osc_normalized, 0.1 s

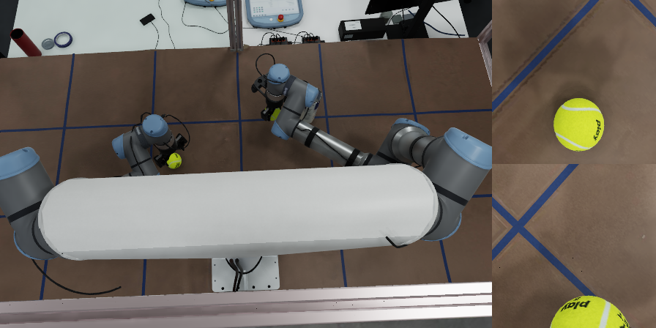R 589 -155 83, 0 0 -100, 70 -72 0, 68. L 399 265 114, 0 -4 -100, 70 -71 3, 87. Camera -172 -24 1587, 34 0 -94, -5 -100 -2

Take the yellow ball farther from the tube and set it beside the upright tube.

[0.001, -0.001, -0.035, 0.000, 0.000, 0.000, 0.35, -0.001, 0.001, -0.007, 0.000, 0.000, 0.000, -1.00]
